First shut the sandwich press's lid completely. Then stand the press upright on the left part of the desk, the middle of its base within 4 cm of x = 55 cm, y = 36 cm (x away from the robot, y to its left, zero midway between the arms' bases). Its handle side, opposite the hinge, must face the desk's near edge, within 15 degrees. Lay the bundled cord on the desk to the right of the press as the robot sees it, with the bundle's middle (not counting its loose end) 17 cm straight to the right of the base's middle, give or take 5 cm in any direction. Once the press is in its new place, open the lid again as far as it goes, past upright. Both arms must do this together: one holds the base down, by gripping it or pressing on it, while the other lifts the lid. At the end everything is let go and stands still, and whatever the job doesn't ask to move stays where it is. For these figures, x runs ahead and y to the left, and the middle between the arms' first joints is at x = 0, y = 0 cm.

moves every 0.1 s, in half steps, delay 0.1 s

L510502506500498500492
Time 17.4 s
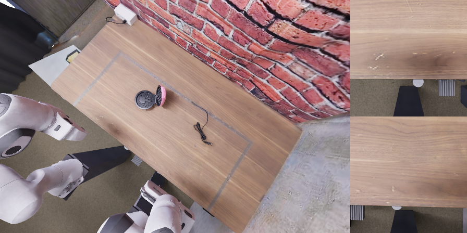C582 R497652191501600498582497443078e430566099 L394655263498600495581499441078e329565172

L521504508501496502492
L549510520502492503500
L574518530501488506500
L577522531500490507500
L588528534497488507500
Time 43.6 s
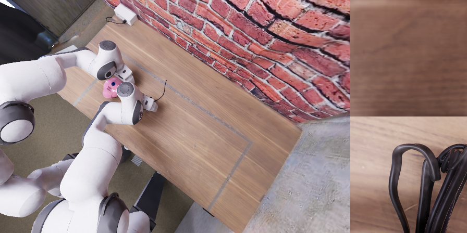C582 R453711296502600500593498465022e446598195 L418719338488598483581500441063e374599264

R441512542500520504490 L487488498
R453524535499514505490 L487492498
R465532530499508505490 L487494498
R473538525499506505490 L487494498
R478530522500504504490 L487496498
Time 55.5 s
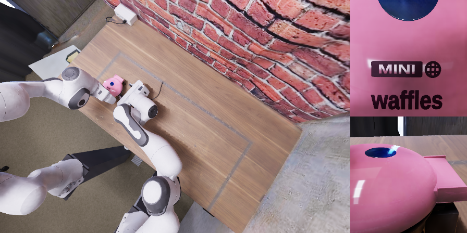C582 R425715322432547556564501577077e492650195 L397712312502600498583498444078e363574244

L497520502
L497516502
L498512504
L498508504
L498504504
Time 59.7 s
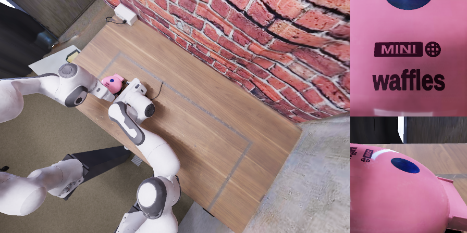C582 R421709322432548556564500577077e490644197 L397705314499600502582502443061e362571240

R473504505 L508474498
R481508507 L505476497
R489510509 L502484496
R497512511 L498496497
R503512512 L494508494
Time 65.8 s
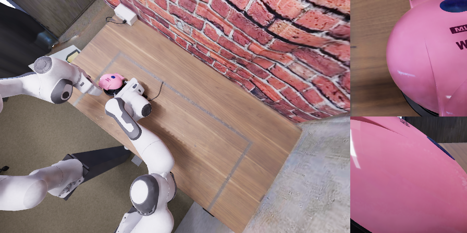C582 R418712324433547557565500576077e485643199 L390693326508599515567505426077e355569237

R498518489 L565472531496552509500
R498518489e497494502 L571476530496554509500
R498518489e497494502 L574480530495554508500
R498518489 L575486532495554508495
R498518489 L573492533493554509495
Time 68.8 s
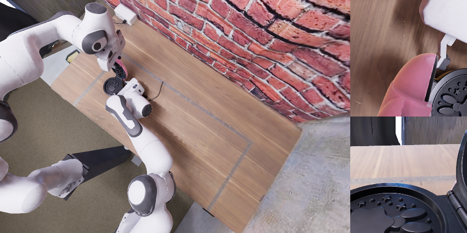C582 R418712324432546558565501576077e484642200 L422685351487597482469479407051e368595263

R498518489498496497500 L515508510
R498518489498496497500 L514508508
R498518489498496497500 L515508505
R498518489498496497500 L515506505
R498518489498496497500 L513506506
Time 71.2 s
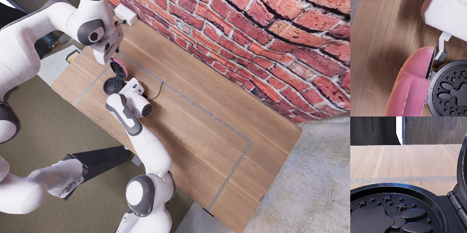C582 R418712324433546558565500576077e484639200 L420673355486598484467480408051e369594262

R538440459 L441470472504498491500
R550432447 L459480471503498489500
R556432438 L476488472504498491500
R542442442 L492494475502498492500
R532444444498496504500 L499500479502498492500
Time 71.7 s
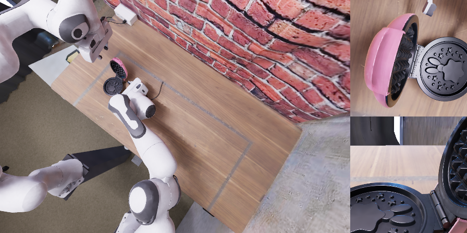C582 R426707322434548558565498576077e488634197 L411668353486598485468481407051e364587259

R519448447498496504500 L503502482501498490500
R513448451498494504500 L505502485501498490500
R511450456499496505500 L505502488501498490500
R510452459499496505500 L505500488502498492500
R507454461499496505500 L503500489500498493500
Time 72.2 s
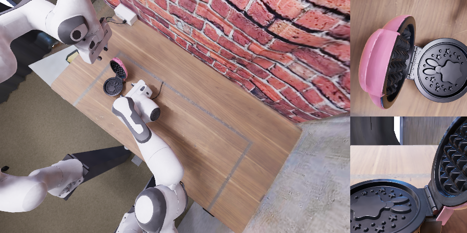C582 R432703317434548558565498576077e495629193 L411668352488598485468482407051e363586257

R505456462499496505500 L501500490
R506456464499496505500 L501500495
R506456464499496505500 L501500497
R503458466499496505500
R498460469499496505500
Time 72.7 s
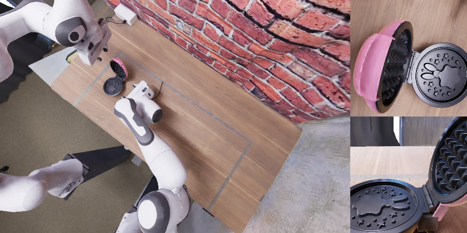C582 R435701315434549558565499576077e497627191 L411668351491598485468483407051e362584256

R494464471499494505500
R491466473499494505500
R492466475499494505500
R492466475499496505500
R494470478
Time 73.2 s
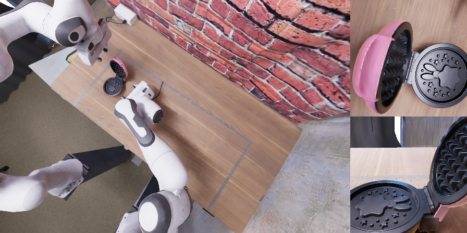C582 R435700314434548557565499576077e498626190 L411668350491598485468483407051e362584256

R495480480
R494492485
R493500492
R496504500
R498504504
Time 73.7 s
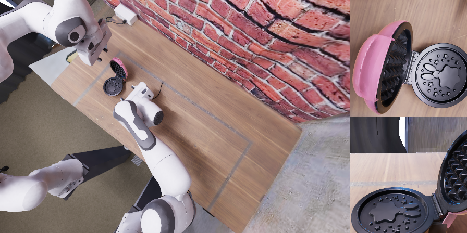C582 R434696311432547556563500577077e500623188 L411668350491598485468483407051e362584256

R500502507
R500502507
R501502506
R501502506
R501502506
R501502506
R501502506
R501502506
R500502507
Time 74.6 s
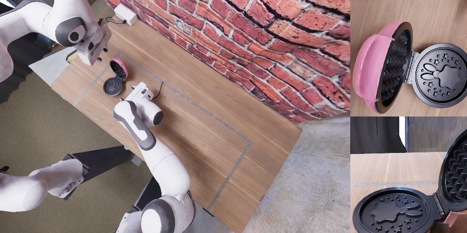C582 R434696311432547556564501577077e500623188 L411668351491598485468483407051e362584256

R499502505
R498504504
R498504504
R499506503
R501506502
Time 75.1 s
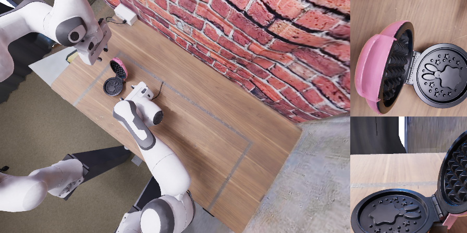C582 R434696311432547556564501577077e500624188 L411668351491598485468483407051e362584256

R503506501
R502504499
hold
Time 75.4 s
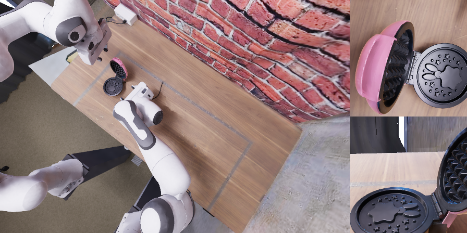C582 R434697312432547556564501577077e500624188 L411668351491598485468483407051e362584256

done
